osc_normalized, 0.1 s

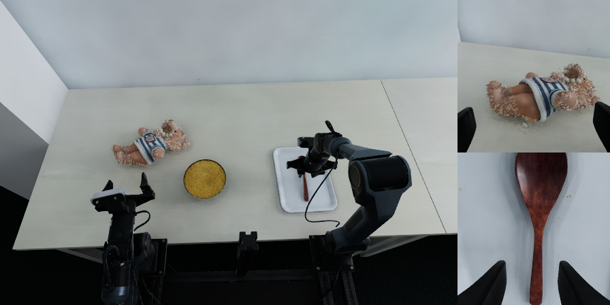R 256 -255 61, 0 0 -100, -4 -100 0, 40. L 180 326 204, 97 16 -21, 18 -98 9, 100. Camera -143 22 931, 49 0 -87, -2 -100 -1

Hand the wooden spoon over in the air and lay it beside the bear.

[0.002, -0.001, -0.028, -0.002, 0.014, -0.003, 0.20, 0.000, 0.000, 0.000, 0.000, 0.000, 0.000, -1.00]
